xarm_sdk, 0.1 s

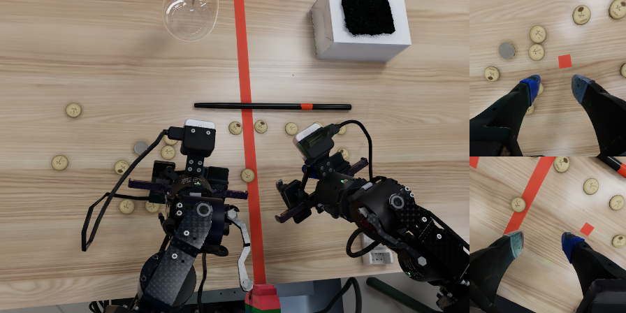R 253 -52 59, 36 20 -91, 49 -87 0, 44. L 271 119 41, 46 -5 -89, -13 -99 -1, 39. Camera 151 201 701, 20 -24 -95, -6 -97 23
right.set_servo_cartesian([252.8, -52.3, 58.8, 179.9, -24.3, 29.2])
right.set_gripper_position(409)
left.set_servo_cartesian([270.8, 118.6, 41.3, -179.4, -27.6, -7.9])
left.set_gripper_position(360)

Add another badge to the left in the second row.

right.set_servo_cartesian([252.4, -20.5, 51.5, 180.0, -24.2, 33.6])
right.set_gripper_position(416)
left.set_servo_cartesian([268.3, 153.6, 42.3, -179.3, -28.6, -4.9])
left.set_gripper_position(366)
